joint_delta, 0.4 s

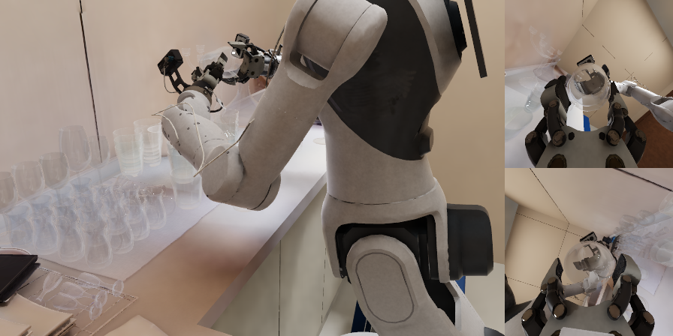R joints -147 2 129 -116 61 -39 13, 424 -206 335, 60 78 18, 34 -5 -94, 95. L joints 53 -83 -47 -83 6 -34 -20, 424 -151 330, 18 -91 38, -76 12 64, 70. Camera -185 946 509, 39 -85 -35, -91 -41 -1

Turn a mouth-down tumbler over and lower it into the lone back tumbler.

R498503498501500495496468 L499500499500500500500479
